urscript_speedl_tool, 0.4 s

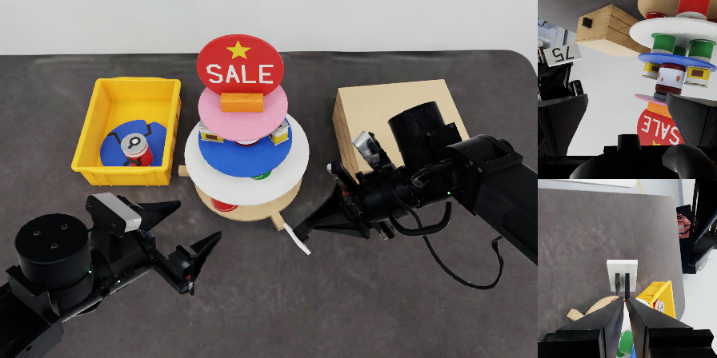R 58 534 247, -83 55 -8, -56 -81 19, 4. L -104 512 238, 68 36 64, -73 20 66, 80. Camera 734, -1 86 51, 100 1 0

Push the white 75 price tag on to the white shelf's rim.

speedl(in_tool([-0.043, 0.031, 0.034, -0.31, 0.11, -0.12]), a=5) # right
rq_move(255) # right
speedl(in_tool([-0.006, -0.063, 0.070, 0.32, -0.08, 0.06]), a=5) # left
rq_move(25) # left
